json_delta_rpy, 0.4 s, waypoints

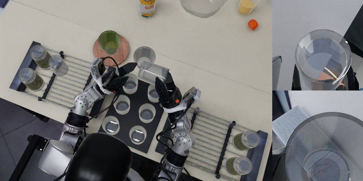R 325 -30 268, 52 62 59, 77 -4 -64, 60. L 310 62 251, 42 -59 69, -85 1 53, 72. Camera 41 -69 1020, 27 11 -95, 38 -93 0

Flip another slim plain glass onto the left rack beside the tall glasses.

{"right": {"position": {"x": -3.5, "y": 3.0, "z": 1.5}, "rotation": {"roll": 0.6, "pitch": -0.3, "yaw": 0.6}, "grip": 0.23}, "left": {"position": {"x": 11.3, "y": -41.4, "z": 19.6}, "rotation": {"roll": -0.4, "pitch": 0.3, "yaw": -0.8}, "grip": 0.89}}
